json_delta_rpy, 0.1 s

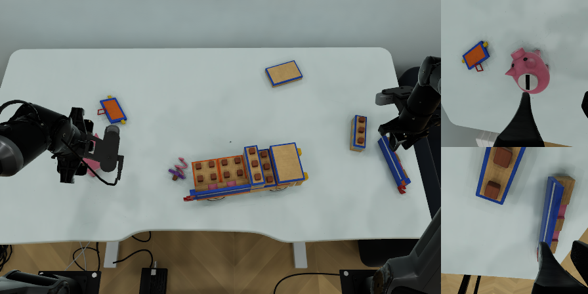R 345 -446 83, -29 -6 -96, 20 -98 0, 27. L 280 286 188, 24 6 -97, -97 8 -24, 58. Camera -3 6 854, 40 -1 -92, 0 -100 1

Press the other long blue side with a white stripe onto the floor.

{"right": {"position": {"x": -2.3, "y": -0.3, "z": -7.3}, "rotation": {"roll": 0.1, "pitch": 0.2, "yaw": 0.3}, "grip": 0.28}}
